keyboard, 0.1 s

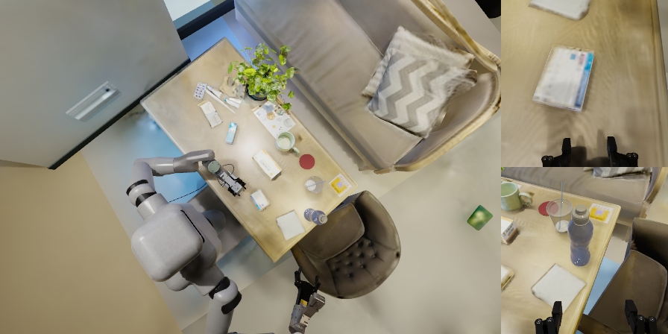R 253 1060 -314, 37 59 72, 89 1 -46, 70. L -39 1317 45, 54 70 -47, -65 0 -76, 41. Camera 1366, 1 99 13, 100 -1 0

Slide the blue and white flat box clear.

L> d2 f1 s2 x1
